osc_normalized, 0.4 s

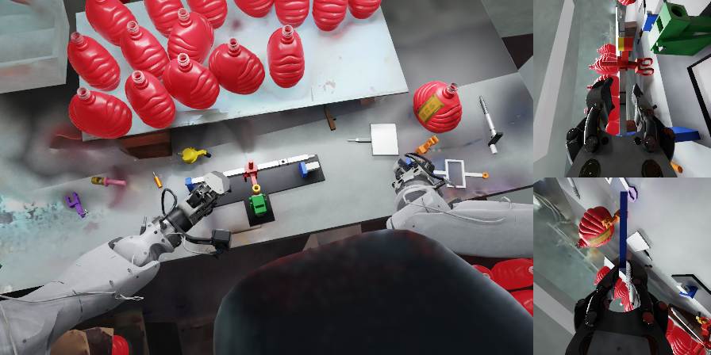R 401 -364 141, 61 -40 -68, -21 74 -63, 12. L 470 53 126, 49 -87 -11, -11 6 -99, 31. Camera 163 35 1042, 31 -8 -95, -26 -97 0

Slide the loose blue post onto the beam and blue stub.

[0.147, 0.304, 0.036, 0.386, -0.154, -0.156, 1.00, 0.001, -0.001, 0.002, 0.002, 0.001, -0.001, 0.47]
